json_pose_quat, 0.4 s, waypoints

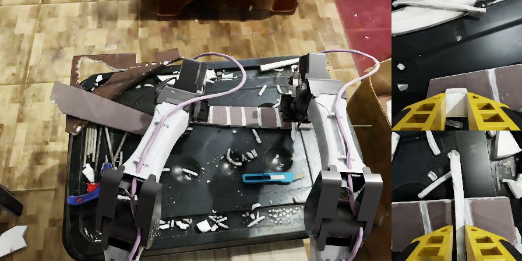R 531 -223 37, 33 -2 -95, -5 -100 0, 12. L 542 49 47, 48 -8 -88, -16 -99 0, 20. Camera 71 17 866, 44 2 -90, 2 -100 -2
{"right": {"position": [0.531, -0.223, 0.037], "rotation": [0.005, 0.986, -0.022, 0.165], "gripper": 0.012}, "left": {"position": [0.542, 0.049, 0.047], "rotation": [0.021, 0.965, -0.076, 0.249], "gripper": 0.020}}

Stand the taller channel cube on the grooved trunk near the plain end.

{"right": {"position": [0.530, -0.222, 0.034], "gripper": 0.028}, "left": {"gripper": 0.046}}
